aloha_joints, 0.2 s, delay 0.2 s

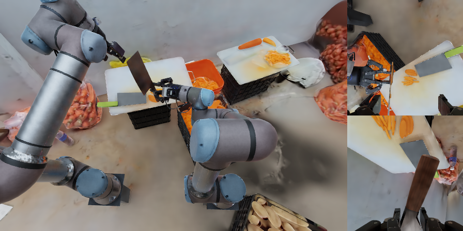R joints 92 -80 132 -195 -32 -46, 473 71 656, 39 87 -30, -91 33 -23, 33. L joints 69 -100 81 -84 -103 -3, 450 211 868, 14 -30 -94, 33 91 -24, 88. Camera -119 -47 1441, 48 1 -88, 3 -100 1
[1.209, -1.750, 1.415, -1.473, -1.801, -0.056, 1.00, 1.602, -1.395, 2.310, -3.410, -0.551, -0.798, 0.38]

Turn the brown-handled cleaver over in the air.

[1.187, -1.635, 1.278, -1.390, -1.899, -0.007, 1.00, 1.602, -1.395, 2.309, -3.409, -0.551, -0.798, 0.00]
